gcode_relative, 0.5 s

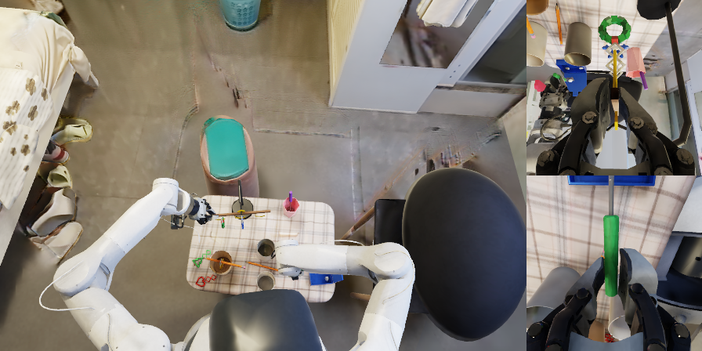R 308 -123 112, 3 -21 -98, -98 -19 1, 13. L 455 198 246, 8 -50 -87, 99 15 0, 8. Camera 77 6 1433, 42 2 -91, 7 -100 2

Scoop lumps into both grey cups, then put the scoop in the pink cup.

T1 G91 G1 X5.3 Y37.9 Z16.0 A0.8 B0.2 C4.9 S0.0
T2 G91 G1 X0.0 Y0.0 Z0.0 A0.0 B0.0 C0.0 S0.0
